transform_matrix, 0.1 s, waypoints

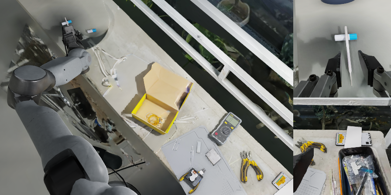R 426 -211 201, 82 12 -56, 14 -99 0, 100. L 237 953 39, 18 85 -49, 98 -21 0, 25. Camera 100 84 1146, 21 30 -93, 82 -57 0
right matrix: 0.554 0.144 0.820 0.426 0.084 -0.990 0.117 -0.211 0.828 0.004 -0.560 0.201; gripper: 0.100
left matrix: 0.102 0.977 0.185 0.237 0.475 -0.211 0.854 0.953 0.874 0.001 -0.486 0.039; gripper: 0.025

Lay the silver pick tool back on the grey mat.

left matrix: 0.113 0.976 0.185 0.237 0.471 -0.216 0.855 0.960 0.875 -0.009 -0.484 0.026; gripper: 0.020
